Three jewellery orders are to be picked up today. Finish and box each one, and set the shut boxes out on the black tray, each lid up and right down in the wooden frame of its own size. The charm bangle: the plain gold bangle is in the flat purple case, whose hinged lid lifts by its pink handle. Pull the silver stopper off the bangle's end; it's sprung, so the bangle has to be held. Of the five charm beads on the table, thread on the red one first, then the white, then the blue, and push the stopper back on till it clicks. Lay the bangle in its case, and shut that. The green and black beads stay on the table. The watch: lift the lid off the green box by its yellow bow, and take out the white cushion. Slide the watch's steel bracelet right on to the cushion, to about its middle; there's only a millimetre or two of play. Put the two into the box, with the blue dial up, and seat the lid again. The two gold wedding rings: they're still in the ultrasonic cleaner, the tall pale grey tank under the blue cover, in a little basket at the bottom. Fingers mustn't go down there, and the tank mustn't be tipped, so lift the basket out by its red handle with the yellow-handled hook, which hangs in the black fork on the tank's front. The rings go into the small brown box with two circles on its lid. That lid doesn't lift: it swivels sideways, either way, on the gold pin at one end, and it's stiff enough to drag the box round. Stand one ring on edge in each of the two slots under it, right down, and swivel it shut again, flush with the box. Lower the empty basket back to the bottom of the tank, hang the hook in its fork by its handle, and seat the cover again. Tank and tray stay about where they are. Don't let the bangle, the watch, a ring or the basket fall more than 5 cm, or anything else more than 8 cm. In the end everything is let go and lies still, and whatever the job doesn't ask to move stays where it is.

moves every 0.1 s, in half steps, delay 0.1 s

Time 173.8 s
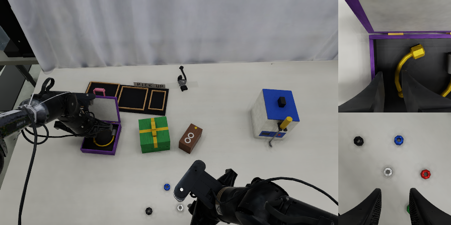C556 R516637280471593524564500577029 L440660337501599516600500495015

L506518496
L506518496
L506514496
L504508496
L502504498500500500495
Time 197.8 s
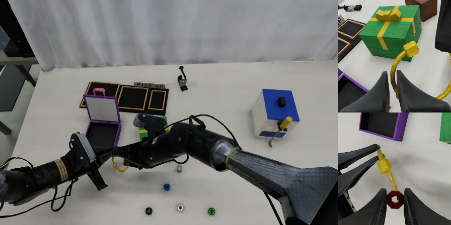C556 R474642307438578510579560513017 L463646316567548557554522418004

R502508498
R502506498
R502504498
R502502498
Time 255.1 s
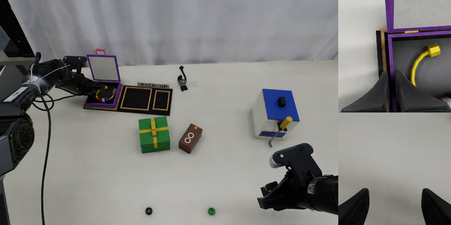C556 R564635287491594533596500526055 L431659381510590542599493489004

L527470515510500493496
L527470513510500495496
L525472513508502496496
L523474513508502496496
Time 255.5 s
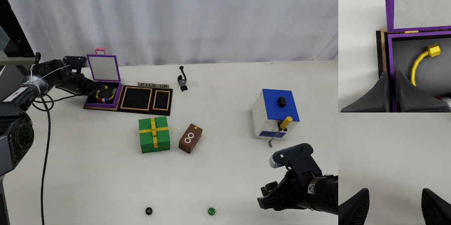C556 R564635287491594533596500526055 L432659381511590543599493489004

L519474513508500498496
L499478512506500502496
L469482512506496504496
L458486510504496504496
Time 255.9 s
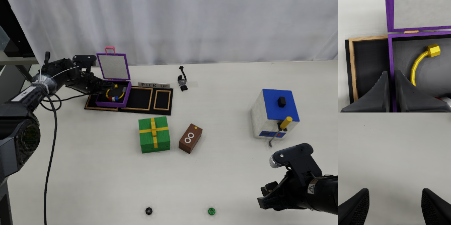C556 R564635287491594533596500526055 L440657381516589543598489487004

L464492508504496504496
L480496505
L494500502
hold
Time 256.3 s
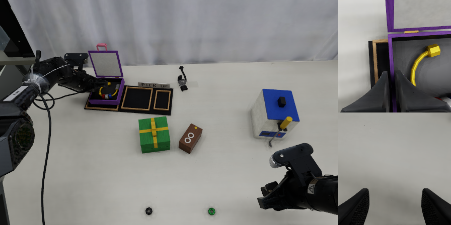C556 R564635287491594533596500526055 L434656382513588545599490490004

L504502500
L504502500
L504502498
L504502498
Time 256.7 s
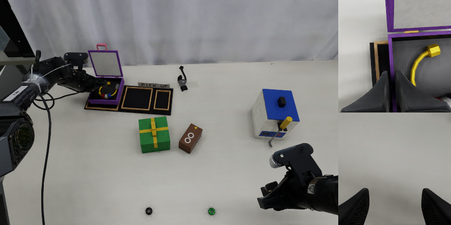C556 R564635287491594533596500526055 L434656383513588546599491489004

L504502498
hold
hold
hold
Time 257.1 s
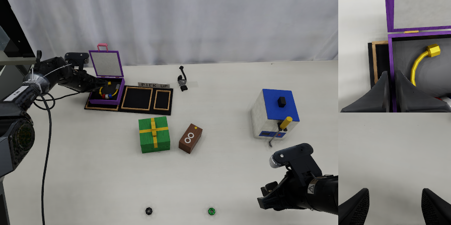C556 R564635287491594533596500526055 L435656382513588546599491489004

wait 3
L484506497502496500496
L470512496506494500496
L472518497506494500496
L480520501
L488512505
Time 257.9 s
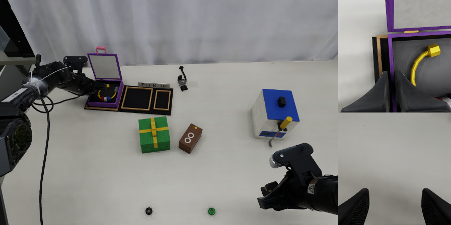C556 R564635287491594533596500526055 L433658381512587547599492490004

L494508502
L494508500
L494510500
L492508498
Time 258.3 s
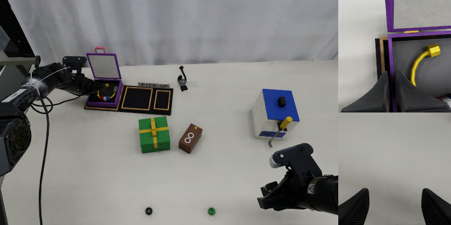C556 R564635287491594533596500526055 L432658382512587549599492490004

L488508497
L486508495
L484510493
L490512493494500504496
